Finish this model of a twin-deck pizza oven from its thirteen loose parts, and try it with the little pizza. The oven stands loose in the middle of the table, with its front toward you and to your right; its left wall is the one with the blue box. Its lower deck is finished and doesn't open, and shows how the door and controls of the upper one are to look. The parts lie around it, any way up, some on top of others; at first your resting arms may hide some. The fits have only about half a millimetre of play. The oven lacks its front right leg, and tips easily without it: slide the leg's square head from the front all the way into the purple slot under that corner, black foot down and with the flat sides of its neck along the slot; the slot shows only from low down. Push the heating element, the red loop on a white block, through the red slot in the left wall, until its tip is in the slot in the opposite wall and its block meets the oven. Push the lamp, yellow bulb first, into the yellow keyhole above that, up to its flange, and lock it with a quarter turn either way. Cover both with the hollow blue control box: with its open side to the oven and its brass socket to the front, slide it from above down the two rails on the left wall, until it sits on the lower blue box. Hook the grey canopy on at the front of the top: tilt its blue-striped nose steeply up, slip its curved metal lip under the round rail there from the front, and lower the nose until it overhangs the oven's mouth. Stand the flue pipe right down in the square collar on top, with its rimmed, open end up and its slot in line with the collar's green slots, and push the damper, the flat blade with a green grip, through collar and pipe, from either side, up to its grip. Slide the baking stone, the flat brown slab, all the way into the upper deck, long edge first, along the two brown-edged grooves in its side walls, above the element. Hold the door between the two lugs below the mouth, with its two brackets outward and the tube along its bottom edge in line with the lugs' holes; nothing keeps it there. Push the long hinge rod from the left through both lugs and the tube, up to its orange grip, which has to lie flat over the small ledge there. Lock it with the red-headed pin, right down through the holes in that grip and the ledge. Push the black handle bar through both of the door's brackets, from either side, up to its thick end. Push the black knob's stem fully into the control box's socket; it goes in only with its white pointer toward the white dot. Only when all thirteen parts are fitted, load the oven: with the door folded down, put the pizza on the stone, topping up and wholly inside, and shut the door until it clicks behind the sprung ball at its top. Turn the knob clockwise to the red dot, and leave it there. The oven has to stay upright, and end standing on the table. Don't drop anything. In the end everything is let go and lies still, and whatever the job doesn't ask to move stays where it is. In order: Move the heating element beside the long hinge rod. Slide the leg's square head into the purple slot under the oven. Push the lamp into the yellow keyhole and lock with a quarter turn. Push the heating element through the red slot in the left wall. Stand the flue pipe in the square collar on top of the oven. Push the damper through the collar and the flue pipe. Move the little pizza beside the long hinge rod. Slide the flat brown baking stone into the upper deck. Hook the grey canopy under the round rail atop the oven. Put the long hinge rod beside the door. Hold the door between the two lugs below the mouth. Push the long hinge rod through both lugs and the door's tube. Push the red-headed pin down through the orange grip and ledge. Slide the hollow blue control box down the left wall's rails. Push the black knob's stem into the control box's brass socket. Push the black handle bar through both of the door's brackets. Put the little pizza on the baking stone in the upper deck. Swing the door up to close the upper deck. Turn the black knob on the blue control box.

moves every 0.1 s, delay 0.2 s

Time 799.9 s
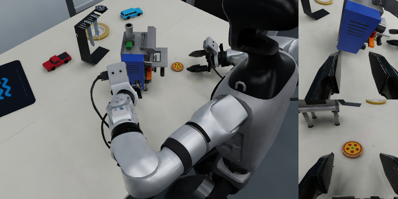C552 R539673428407532516518502598071e614642389 L483639377507542591596471506042e500604293

L460483486501495495500
L463483484501495495500
L464484484501495496500
L475489489501496498500
L480491488500497499500
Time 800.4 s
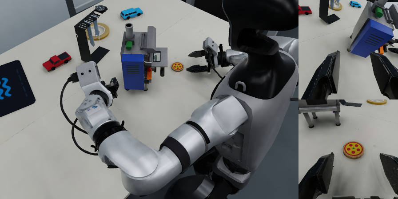C552 R539673428406531516517502598071e614642389 L468632371506539592592463510044e500604293

L484491487e500503499
L483489486500497500500
L485489488
L487489490
L488492491
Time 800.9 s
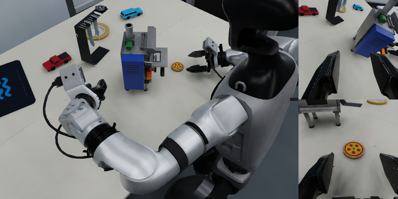C552 R539673428406531516517502598071e614642389 L463630367506539592591460511044e499605294

L488492491501498501500
L489492491
L489493491
L491494493500498500500
L492495494
